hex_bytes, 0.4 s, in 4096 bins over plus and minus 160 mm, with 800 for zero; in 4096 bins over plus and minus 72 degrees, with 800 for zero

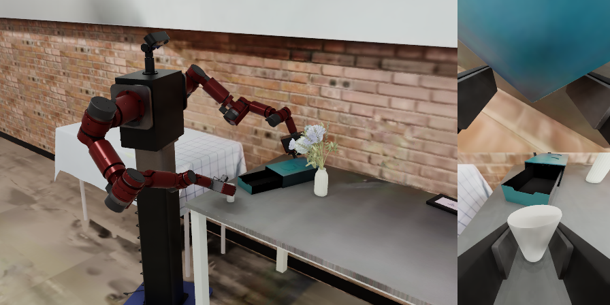R 3 796 1704, 56 50 66, 76 -1 -65, 33. L 399 798 2089, 39 92 -1, -85 37 38, 73. Camera 856, 0 34 94, 100 0 0

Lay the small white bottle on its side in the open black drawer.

8948047AF800800800B118478037F3800800800121
